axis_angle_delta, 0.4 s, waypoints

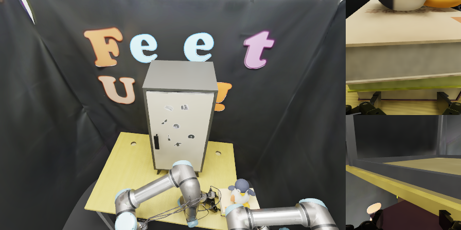R 364 -467 -12, 70 69 21, -70 71 0, 88. L 330 -264 15, 4 -80 -59, -100 -5 0, 88. Camera -285 6 1500, 72 11 -68, 15 -99 -1

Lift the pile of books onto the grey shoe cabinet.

right position: 0.0 0.0 0.0; rotation: 0.34 -0.39 0.85 0.2
left position: -0.2 -5.1 0.0; rotation: -0.65 0.14 -0.75 0.7; gripper: 8.7
